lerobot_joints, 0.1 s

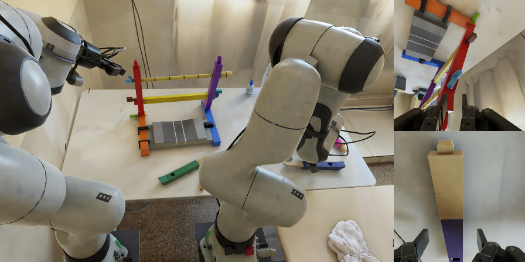R joints -33 20 -21 -140 -98 166 -39, 276 -609 24, -5 -50 -86, 99 -12 1, 71. L joints -16 -21 19 -145 -53 139 -83, 509 125 332, 41 -59 -69, 83 56 1, 24. Camera -317 -1 922, 66 -13 -74, -12 -99 7
{"right_j1.pos": -33.3, "right_j2.pos": 20.5, "right_j3.pos": -20.8, "right_j4.pos": -140.2, "right_j5.pos": -98.0, "right_j6.pos": 165.5, "right_j7.pos": -38.8, "right_grip.pos": 81, "left_j1.pos": -16.4, "left_j2.pos": -21.5, "left_j3.pos": 19.0, "left_j4.pos": -144.8, "left_j5.pos": -53.2, "left_j6.pos": 138.6, "left_j7.pos": -83.5, "left_grip.pos": 28}

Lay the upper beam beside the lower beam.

{"right_j1.pos": -33.4, "right_j2.pos": 21.6, "right_j3.pos": -20.9, "right_j4.pos": -139.4, "right_j5.pos": -98.0, "right_j6.pos": 165.8, "right_j7.pos": -38.6, "right_grip.pos": 80, "left_j1.pos": -16.4, "left_j2.pos": -21.5, "left_j3.pos": 19.0, "left_j4.pos": -144.8, "left_j5.pos": -53.2, "left_j6.pos": 138.6, "left_j7.pos": -83.5, "left_grip.pos": 29}
